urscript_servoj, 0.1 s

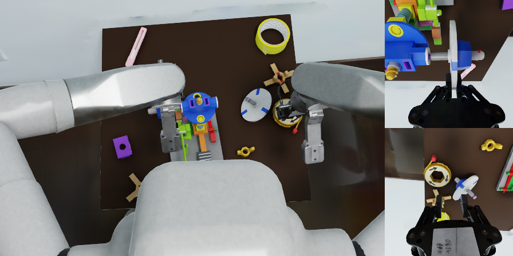R joints 96 51 -128 -107 -37 -31 47, 360 -226 193, 9 -1 -100, -15 99 -2, 29. L joints -75 27 103 -97 34 -6 -71, 415 78 196, 25 4 -97, -12 99 1, 6. Camera 10 23 1291, 28 -1 -96, -3 -100 0
servoj([1.6711, 0.8930, -2.2273, -1.8613, -0.6473, -0.5445, 0.8248]) # right
rq_move(149) # right
servoj([-1.3139, 0.4738, 1.7949, -1.6957, 0.5963, -0.1040, -1.2420]) # left
rq_move(234) # left

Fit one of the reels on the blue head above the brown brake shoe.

rq_move(147) # right
servoj([-1.3548, 0.4429, 1.8436, -1.6809, 0.5550, -0.0772, -1.2160]) # left
rq_move(255) # left
